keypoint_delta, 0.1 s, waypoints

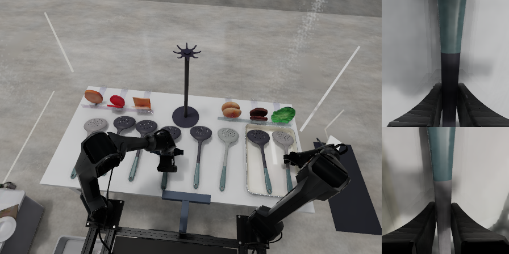R 472 879 382, -24 94 26, -97 -25 3, 14. L -87 884 410, -6 98 21, -100 -7 4, 14. Camera 913, 2 84 54, 100 -3 0

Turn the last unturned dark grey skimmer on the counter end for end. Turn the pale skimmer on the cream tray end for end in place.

R501500500520506498478495500 L501500500474498500519502498
